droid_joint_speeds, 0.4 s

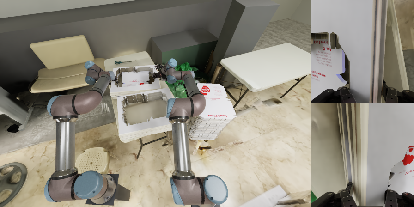R joints 93 -22 33 -121 -63 6, 937 3 59, 28 46 -84, -11 89 45, 57. L joints 96 -30 48 -118 -116 -6, 880 418 55, 22 -42 -88, -13 88 -45, 58. Camera -74 -39 958, 62 4 -79, 3 -100 -2

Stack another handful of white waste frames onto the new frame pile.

[0.00, -0.03, -0.07, 0.11, 0.00, 0.00, 0.81, 0.00, -0.05, -0.05, 0.09, 0.00, 0.00, 0.80]
